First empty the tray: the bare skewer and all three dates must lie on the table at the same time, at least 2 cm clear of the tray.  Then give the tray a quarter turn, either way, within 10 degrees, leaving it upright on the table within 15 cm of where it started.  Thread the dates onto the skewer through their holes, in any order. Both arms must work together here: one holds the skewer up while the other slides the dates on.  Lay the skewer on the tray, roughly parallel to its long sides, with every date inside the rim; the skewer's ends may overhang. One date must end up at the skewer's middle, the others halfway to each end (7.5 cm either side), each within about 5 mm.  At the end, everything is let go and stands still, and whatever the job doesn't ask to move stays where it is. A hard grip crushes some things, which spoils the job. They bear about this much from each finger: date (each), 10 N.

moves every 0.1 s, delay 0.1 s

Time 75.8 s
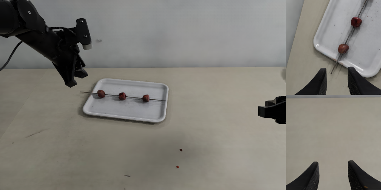C539 R578582341498557582600501503036 L461582378529582549531540414028

L492486452501463468505
L483496450499461471500
L472506447498460474505
L464512445498460476500
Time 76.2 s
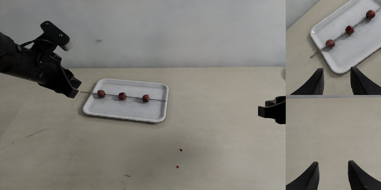C539 R578582341498557582600501503036 L458578358531570564578520441036

L465512453499466482500
L470511462499473487500
L483504480501484492500
L494498493502492495500
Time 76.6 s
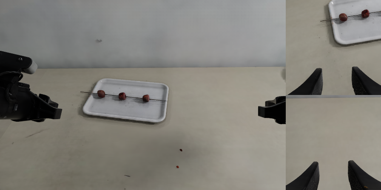C539 R578582341498557582600501503036 L447583343518568571596503473038

L501495500502497497500
L503495501
L503496501
L503496501
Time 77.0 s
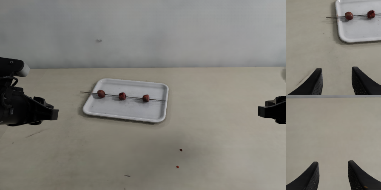C539 R578582341498557582600501503037 L445583342516567572598500479038

L503496501
L502497501
L501498501
hold
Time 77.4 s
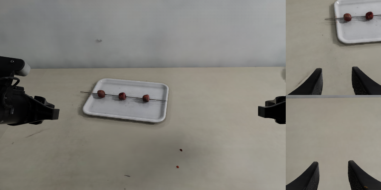C539 R578582341498557582600501503037 L446582342516567573598500478038

hold
hold
hold
hold
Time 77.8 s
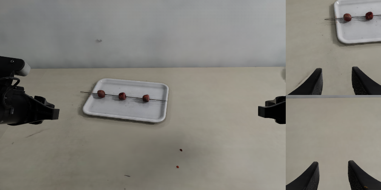C539 R578582341498557582600501503037 L446582342516567573598500478038

hold
hold
hold
hold
